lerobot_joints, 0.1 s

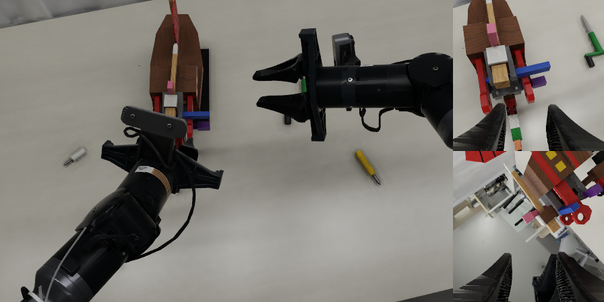R joints 4 103 -70 80 64 14, 391 -82 252, 27 90 -35, -64 -10 -76, 35. L joints -43 87 -61 31 29 -42, 339 57 216, 66 -26 -71, -39 -92 -3, 32. Camera 76 18 904, 33 -4 -94, -13 -99 0
{"right_j1.pos": 3.7, "right_j2.pos": 103.0, "right_j3.pos": -69.6, "right_j4.pos": 79.9, "right_j5.pos": 63.7, "right_j6.pos": 13.9, "right_grip.pos": 35, "left_j1.pos": -43.1, "left_j2.pos": 87.2, "left_j3.pos": -60.8, "left_j4.pos": 31.3, "left_j5.pos": 29.2, "left_j6.pos": -41.9, "left_grip.pos": 32}

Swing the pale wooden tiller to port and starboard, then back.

{"right_j1.pos": 0.4, "right_j2.pos": 96.0, "right_j3.pos": -62.9, "right_j4.pos": 79.2, "right_j5.pos": 63.4, "right_j6.pos": -9.3, "right_grip.pos": 39, "left_j1.pos": -43.9, "left_j2.pos": 90.4, "left_j3.pos": -64.6, "left_j4.pos": 40.6, "left_j5.pos": 35.6, "left_j6.pos": -59.5, "left_grip.pos": 32}
